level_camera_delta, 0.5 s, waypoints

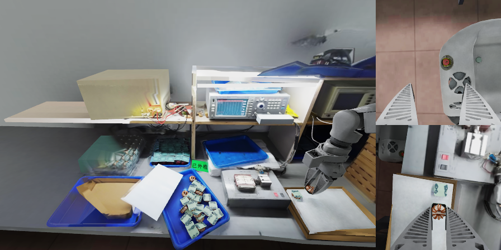R 537 564 437, 0 100 0, -11 0 99, 32. L -247 905 42, -5 99 10, 100 6 -7, 119. Base. Camera 675, 0 49 87, 100 0 0

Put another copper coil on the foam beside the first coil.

R498521500500499499493 L500500500500500500499 B500500500
